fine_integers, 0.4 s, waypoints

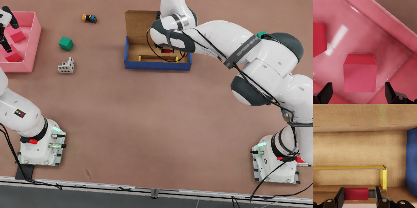R 439 -16 115, -1 -1 -100, 5 -100 1, 52. L 407 779 107, -8 10 -99, -76 -65 0, 83. Camera -302 3 1166, 39 1 -92, 7 -100 2
43878,-1645,11452,31300,751,-129,5185,40692,77949,10682,-27936,12971,1845,8259

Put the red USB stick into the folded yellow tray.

43654,-2193,5770,31319,733,-63,1172,40457,78319,6311,-27789,13239,1857,8294
